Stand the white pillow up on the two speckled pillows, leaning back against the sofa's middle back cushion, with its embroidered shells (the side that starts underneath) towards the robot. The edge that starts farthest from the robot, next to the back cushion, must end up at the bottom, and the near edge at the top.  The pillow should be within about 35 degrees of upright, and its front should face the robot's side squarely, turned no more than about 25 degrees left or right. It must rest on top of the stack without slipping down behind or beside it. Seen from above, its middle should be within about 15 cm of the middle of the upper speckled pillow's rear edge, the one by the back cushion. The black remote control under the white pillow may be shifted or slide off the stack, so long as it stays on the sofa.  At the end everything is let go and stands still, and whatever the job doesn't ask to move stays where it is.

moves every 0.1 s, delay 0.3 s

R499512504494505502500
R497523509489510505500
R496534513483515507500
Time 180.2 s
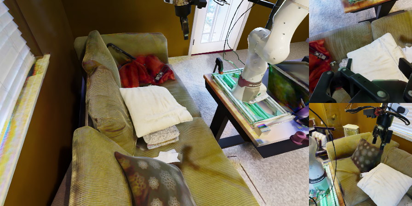C545 R546594476523596513502513401088e649514457

R496539515481517507500
R496540514480517508500
R496539512480516508500
R495539511480515508500
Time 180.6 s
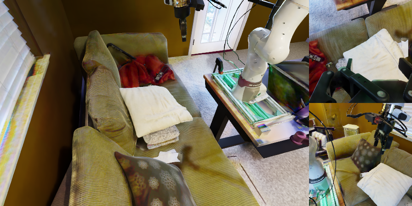C545 R545602479519598499489501401088e648514459

R495538511480515509500
R494538512480516509500
R494538512480516509500
R494537513480516509500
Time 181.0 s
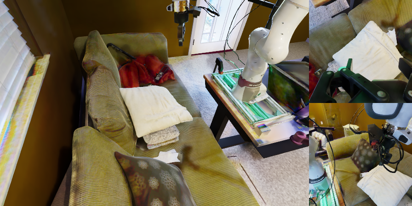C545 R543614484509597477473480406088e646514461

R494537513481516509500
R493537514481516509500
R492538515482516508500
R492538516482516508500
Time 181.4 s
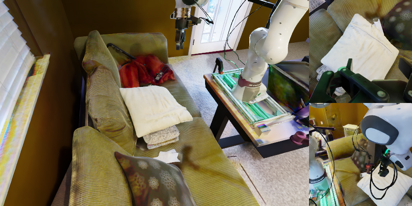C545 R542625488495590457460459418088e641515464

R492539517482516508500
R492540518482516508500
R492539517482516508500
R493539517481515508500
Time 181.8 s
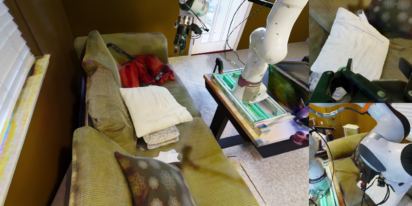C545 R540636492479579443451441436088e631517467

R492538517481515509500
R493541518482512510500
R494543519484509511500
R494535515489505509500
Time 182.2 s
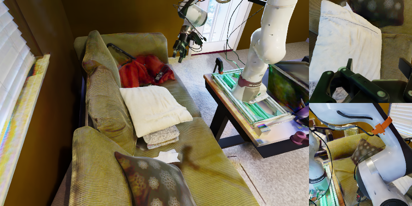C545 R540648496462565434447426458088e617522471

R496537513490502509500
R496538510491501510500
R496537510491500510500
R500542510492499511500
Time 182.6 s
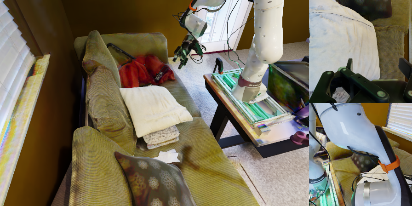C545 R541659499451552430451417473088e604530479

R502545510492498512500
R502547510492498513500
R500535509494498510500
R500536509494498510500
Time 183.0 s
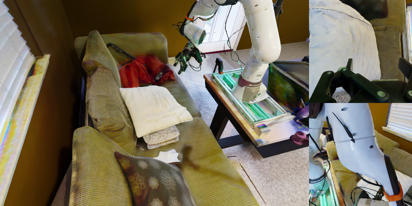C545 R543671501447542426458411479088e595542488

R499537508494498511500
R499541508493498513500
R499532507494499510500
R500536508494499510500
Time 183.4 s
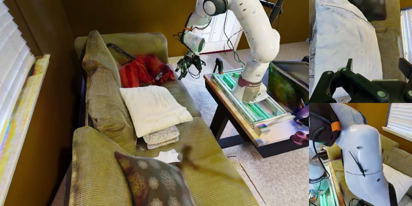C545 R545682502446533423467407484088e590556497

R500538507495499510500
R499543507495499511500
R498533506495499509500
R498536506495500509500
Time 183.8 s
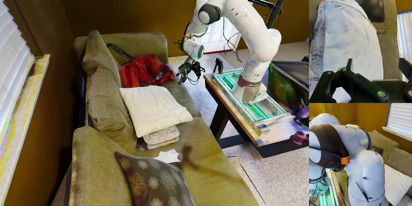C545 R547693503445525420474404488088e588569505

R498538506495500509500
R498540506496500509500
R498533505496500508500
R498531504496500507500
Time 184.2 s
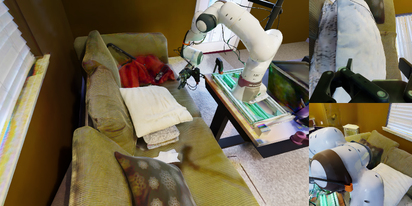C545 R548704503444519419481402491088e589582511

R497526504497500507500
R496523504497500506500
R496519504497501506500
R497516504497501505500
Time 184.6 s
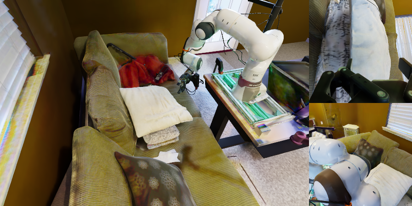C545 R549715503444514419485401493088e591594514

R497513504498501505500
R497510504498501504500
R497509504498501504500
R497508503498501504500
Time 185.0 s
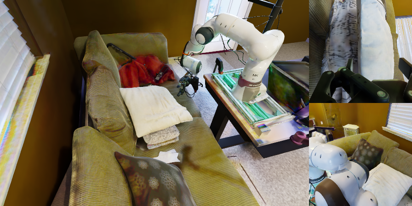C545 R549720503444512418488401494088e593601516

R497508503498501504500
R497506502498501504500
R497503502498501504500
R497500502498501503500
